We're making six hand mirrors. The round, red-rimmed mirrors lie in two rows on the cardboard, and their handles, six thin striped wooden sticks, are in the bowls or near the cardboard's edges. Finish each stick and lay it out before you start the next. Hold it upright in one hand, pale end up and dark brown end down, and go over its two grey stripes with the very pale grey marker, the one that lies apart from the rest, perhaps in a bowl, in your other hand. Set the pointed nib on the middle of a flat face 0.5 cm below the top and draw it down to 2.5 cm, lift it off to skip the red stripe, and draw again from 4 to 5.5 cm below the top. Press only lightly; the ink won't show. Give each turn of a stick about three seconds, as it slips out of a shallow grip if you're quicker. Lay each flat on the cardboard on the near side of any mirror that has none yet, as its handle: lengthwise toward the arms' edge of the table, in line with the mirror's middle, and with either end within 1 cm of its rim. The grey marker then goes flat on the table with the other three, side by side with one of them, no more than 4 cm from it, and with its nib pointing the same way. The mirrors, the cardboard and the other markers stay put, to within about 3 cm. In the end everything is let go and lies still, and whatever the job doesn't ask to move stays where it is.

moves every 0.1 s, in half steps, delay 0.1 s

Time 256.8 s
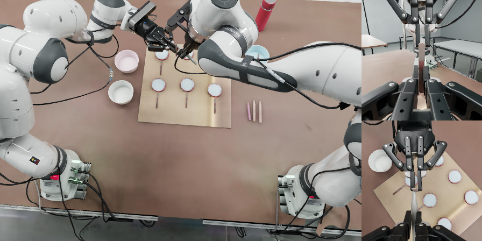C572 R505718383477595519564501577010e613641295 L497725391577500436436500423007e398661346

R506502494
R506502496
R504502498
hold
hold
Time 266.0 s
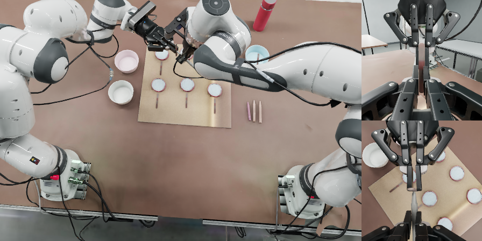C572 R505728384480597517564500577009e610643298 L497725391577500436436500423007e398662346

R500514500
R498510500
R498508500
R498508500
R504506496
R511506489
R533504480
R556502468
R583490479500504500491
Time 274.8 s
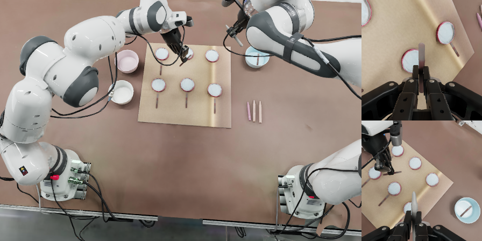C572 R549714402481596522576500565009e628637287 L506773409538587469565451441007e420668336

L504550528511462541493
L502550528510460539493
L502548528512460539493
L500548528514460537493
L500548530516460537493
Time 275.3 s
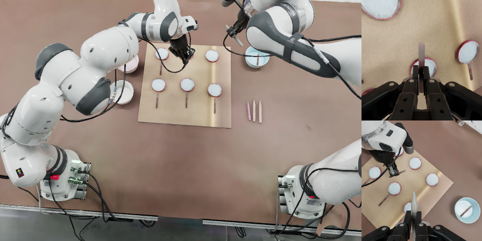C572 R549714402481596522576500565009e628637287 L508782411524595480587470461007e428674333

L500548528518458537493
L498546528520458535493
L498546528522460533493
L496546526520466529493
L496546524518472525493
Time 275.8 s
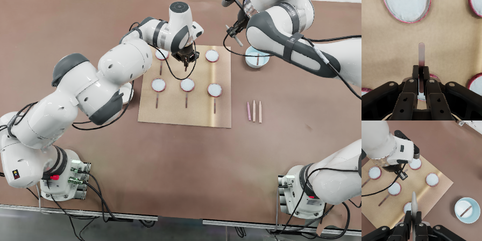C572 R549714402481596522576500565009e628637287 L509792414509599493599490486007e435682329

L494542524513484517493
L494536524511492511493
L491528523509498509493
L491520519506500508493
L493514516504500506493
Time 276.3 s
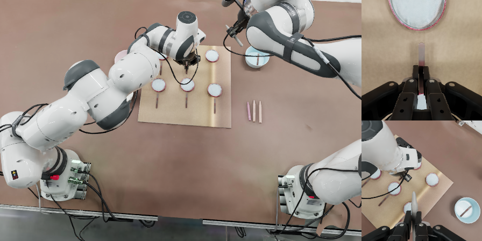C572 R549714402481596522576500565009e628637287 L509801416502600498600498495007e439689328

L493512516504500506493
L495510516
L495512514
L497514514
L497508512
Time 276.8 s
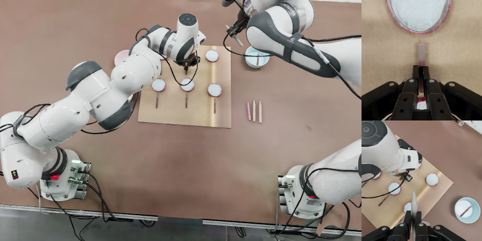C572 R549714402481596522576500565009e628637287 L508804416501600498600499495007e440692329

L497504510e498504506
L499498510
L497496508
L495494508
L495492508
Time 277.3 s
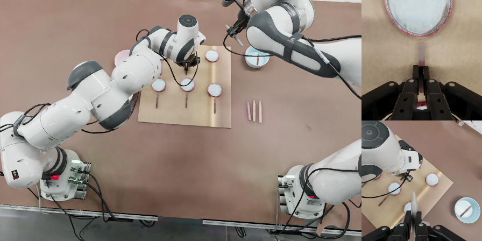C572 R549714402481596522576500565009e628637287 L509806417501600499600499495007e440693330

L496494506
L498496502
hold
hold
hold
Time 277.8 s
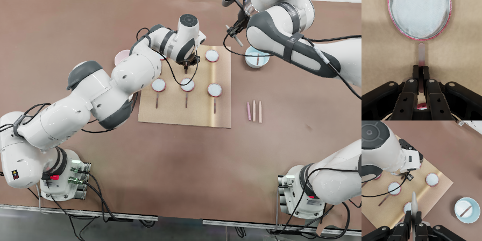C572 R549714402481596522576500565009e628637287 L508805418500600500600500495007e440693330

hold
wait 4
R508514498498500498491 L498498498500500500517
R516528497496500496491 L498498498500500500517
R532552496494500494491 L498490498500500500517
R542574497494500494491 L498480498500500500506
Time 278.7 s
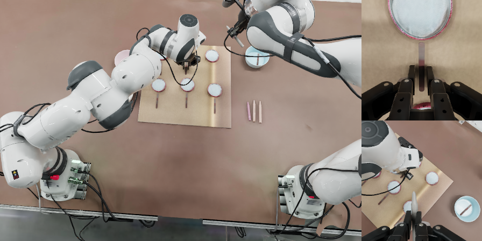C572 R551715401482596521576500565009e628637287 L508805418499600500600501495020e440693330

R538570500496500496491 L498478498
R538574502498500496491 L498462498
R538578504498500498491 L498448498
R542586503 L496436498
R532568506 L496448498
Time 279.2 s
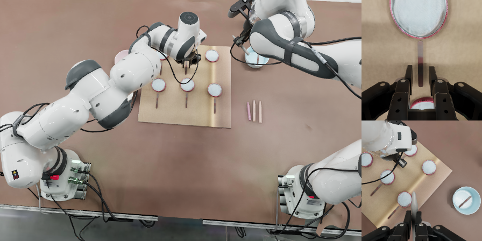C572 R559727399485598516576500565009e628637288 L509801418500600500600500495024e439691330

R534570506500502498491 L488436497
R534574506 L482426493
R541584507500500496491 L475412492
R531568510 L477428487
R533572510500500498491 L457434481
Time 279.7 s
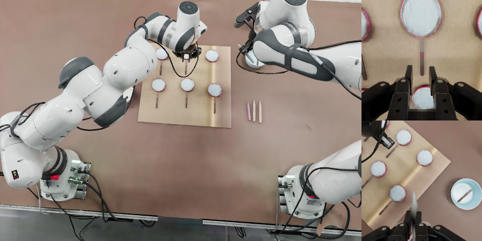C572 R567740398487598514576500565009e629637289 L508788420500600500600500495024e437685329

R535576510500500498491 L438442474
R541586509498500498491 L422442471
R533570508 L434454470
R533574510500502496491 L428460468
R533576510 L418468469
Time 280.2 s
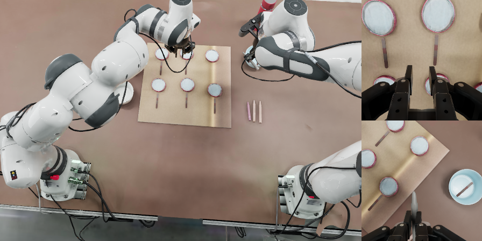C572 R574752398489599512576501565009e628638292 L499778418499600500600501497024e433675325

R537586508500500496491 L406472470e444416463
R531572508 L424478475502504496500e450428471
R529578508500500496491 L422476471502504494500
R527582510500500498491 L420474469502506494500
R529592508500500496491 L412472467502506494500
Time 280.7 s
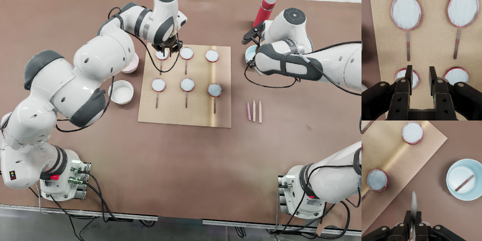C572 R580764397491599510576501565009e625639296 L485773416498600499600502498024e426664322

R525578508 L430476470502506496500
R523582511500500496491 L426474471502504494500
R519586511498500496491 L422474471502504494500
R519596509 L412472471504506494500
R517580511 L430478474502506494500
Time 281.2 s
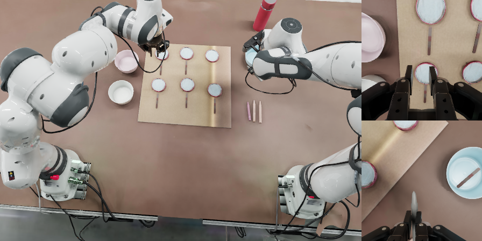C572 R584776397492599507576501565009e622641302 L472770414497600499600503498024e418656319

R513582511500500496491 L430476470502506494500
R509582509 L426474471502506494500
R505586510500500496491 L418472471504504494500
R501572510 L436476474503504492500
R497564512 L440476470501504490500
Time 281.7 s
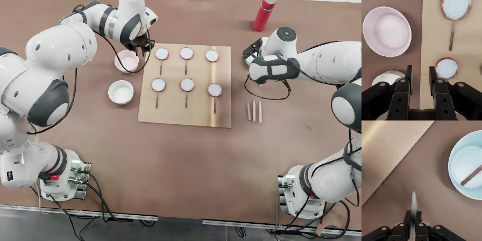C572 R588791396495600505576501565009e616646311 L455765412496600499600504497024e407648315

R493554514 L444478471501504490500
R491546517 L448480473501504492500
R493540514 L454482475501504492500
R493532514 L473486478501502492500
R493530512 L481488479501502490500
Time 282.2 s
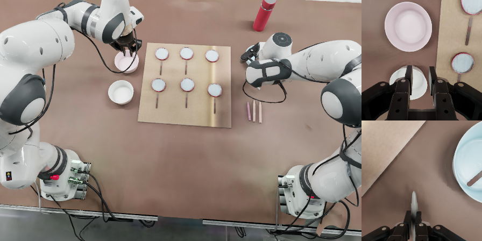C572 R588799396496600505576500565009e613649316 L443762409496600499600504495024e396643314

R493528512 L485490483503500492500
R493526512 L487490485503500492500
R493526512 L489492487503500492500
R493526512 L491492487503500492500
R493524512 L493492486503500492500
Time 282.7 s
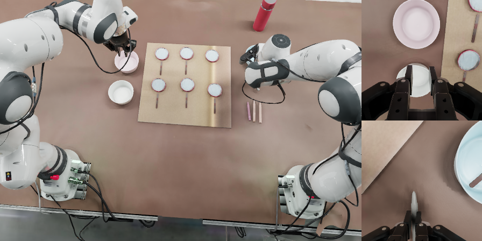C572 R588801396496600505576500565009e612650317 L438760408496600499600504495024e390641313

R495526510 L501494488501500492500
R495530510 L507494490501500490500
R495526510 L509496491501500492500
R493524510 L509498491501500492500
R493518510 L509498491501500492500
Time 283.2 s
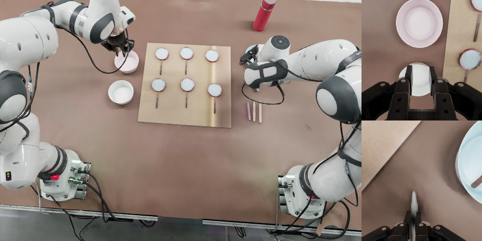C572 R588803396496600505576500565009e612651319 L436760408496600499600504496024e388641313

R493516512 L509498491501500492500
R493514510 L509498491501500492500
R493516510 L508498494502500494500
R495514508 L504498496
R496512506
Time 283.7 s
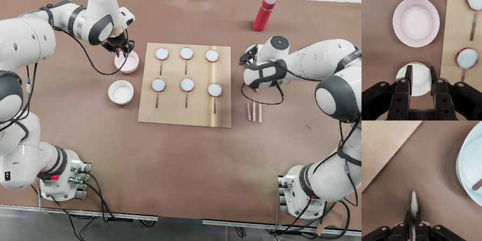C572 R587804397495600506576500565009e611652320 L437760406499600500600501495024e386640312

R498506504
hold
hold
hold
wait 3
R502500498498500500514
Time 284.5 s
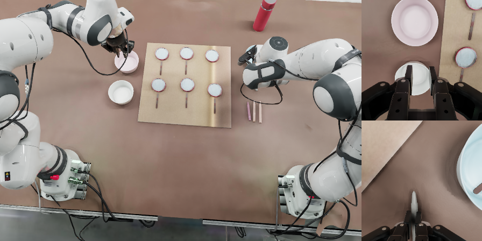C572 R587805398495600506576500565009e611653321 L438759406501600500600499496024e384640312

R502500498498500500511
R502500498498500500511
hold
hold
hold
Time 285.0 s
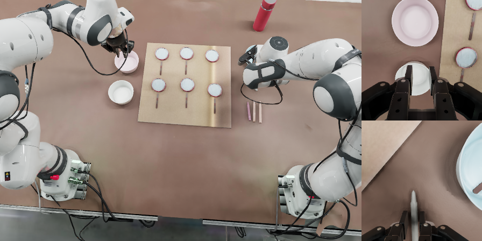C572 R587805398495600506576500565020e611653321 L437759406500600500600500495024e384640312

hold
hold
hold
hold
hold
hold
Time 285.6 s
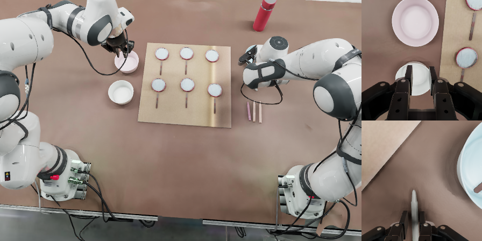C572 R587805398495600505576500565020e611653321 L437759406500600500600500495024e385640312

hold
R500494500
R500490500
R500466500
R500444500
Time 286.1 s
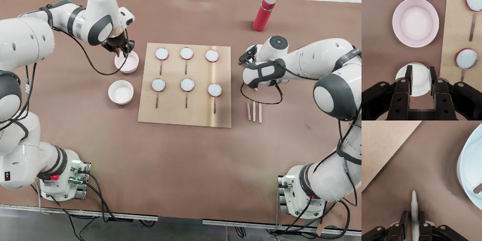C572 R587805398495600505576500565020e611653320 L437759407500600500600500495024e385640312

R502418498
R506400496
R512390499502508498500
R514390501502518496500
R521406517500530496500
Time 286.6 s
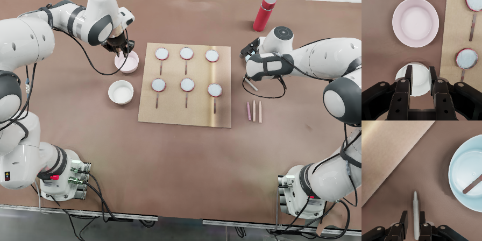C572 R586793400493600504577502564020e615648315 L438759407500600500600500495024e385640312

R526422532498536494500
R531450552498542494500
R536470568498546492500
R539488578498548492500
R539502584496550492500
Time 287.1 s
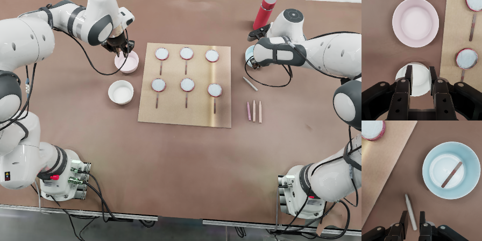C572 R591780408494600504589504544020e618646312 L438759407500600500600500495024e385640312

R540512590496550492500
R538514592496550492500
R526514568498538494500
R522516563498534494500
R519518553498534494500
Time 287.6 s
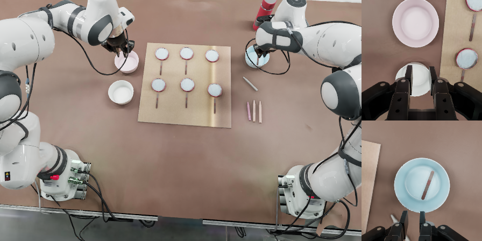C572 R597780421497600502598503519020e615651320 L438759407500600500600500495024e385640312

R519518551498532496500
R519514543500526496500
R516518533500526496500
R511520523500528494500
R509520517498528494500
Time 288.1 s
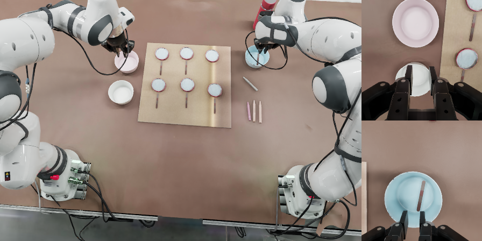C572 R599783428497600501600503504020e613656326 L438759407500600500600500495024e385640312

R507520514498526494500
R507516514500522496500
R507516512500522496500
R507516510500522494500
R507514510502522494500
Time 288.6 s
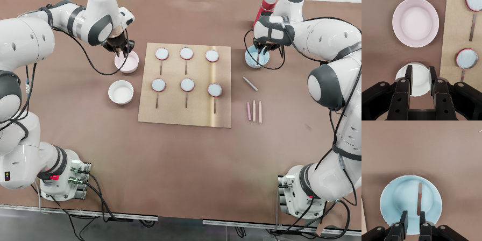C572 R600787429498600500600502491020e612658328 L437759407500600500600500495024e385640312

R504510508502518494500
R504506508502512494500
R504502508502508494500
R504500508504506494500
R504498508504506496500
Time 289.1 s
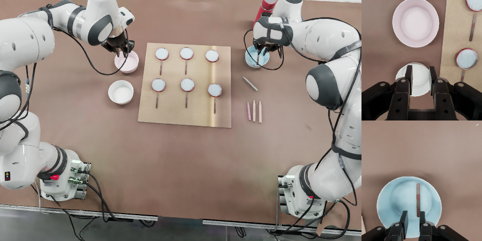C572 R600789429498600499599502485020e611659329 L437759407500600500600500495024e385640312

R504498508502506496500
R502500506502506496500
R500500506
hold
hold
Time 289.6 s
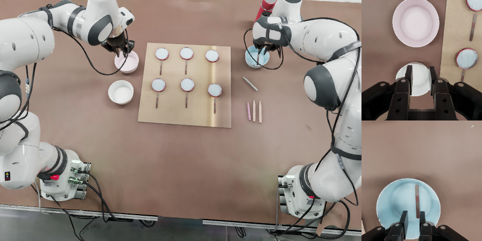C572 R600788430500600500598500483020e610659329 L437759407500600500600500495024e385640312

hold
hold
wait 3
R500512500
R500526500
R500544500
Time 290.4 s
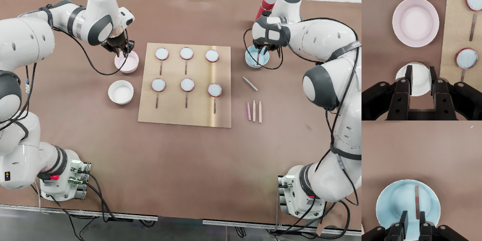C572 R600789430500600500598500482020e609660329 L437759407500600500600500495024e385640312

R500558504
R498562504
R494558504
R494542504
R494532506
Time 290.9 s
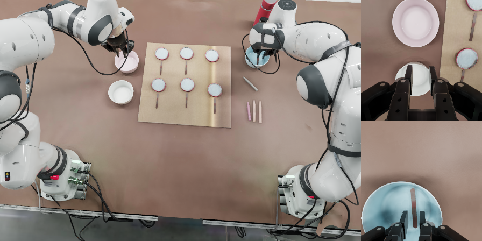C572 R601798430502600499598498481020e607664332 L437759407500600500600500496024e385640312

R494526506
R494518506
R494518504
R496518504
R496516504
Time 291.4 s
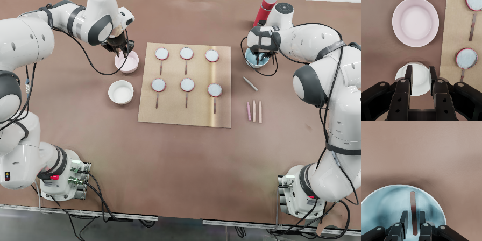C572 R601803430502600499598498480020e606667334 L438759407500600500600500496024e385640312

R496516504
R496514504
R494512504
R494510504
R494510504
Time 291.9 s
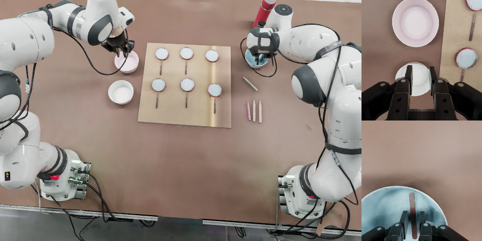C572 R601805430502600499598498480020e606668335 L438759407500600500600500496024e385640312

R496508504
R496508504
R496508504
R496508504
R496508504
R496508504
R496508502
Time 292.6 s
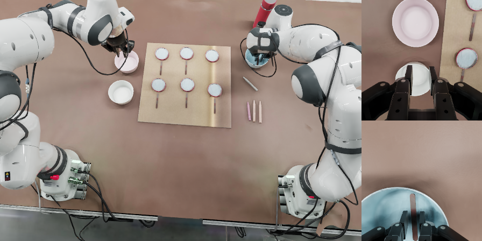C572 R601805430501600499598499481020e606668335 L438759407500600500600500496024e385640312

R498506500
R498506498
R498506496
R498506496
R500506496
R500506496500502500489
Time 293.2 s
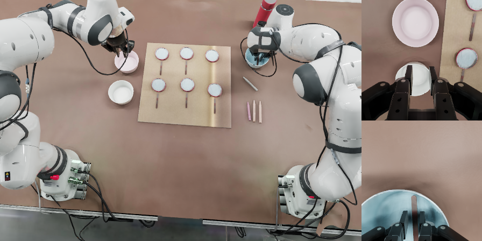C572 R601805431500600500598500482020e607668336 L438759407500600500600500496024e385640312

R500506496500502500489
R500506496500500500489
R504506494
R504506494
R504506494
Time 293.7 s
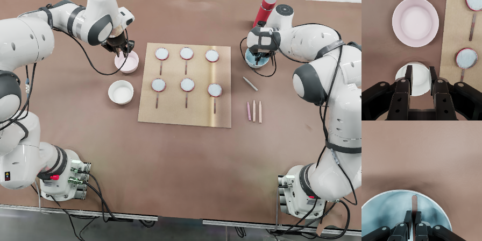C572 R600805431499600500598501482009e607668336 L438759407500600500600500496024e385640312

R504506494
R504506494
R504506494
R504506494
R506506494
R504506494
R504506494
R504506494
R504506494
R506506494
R504506494
R504506494
R504504494500500498491
R504502494500500498491
R506498494500500498492
R506492494500500498493
R506470494500500498493
R506446494500500498493
R506406494
R505366492
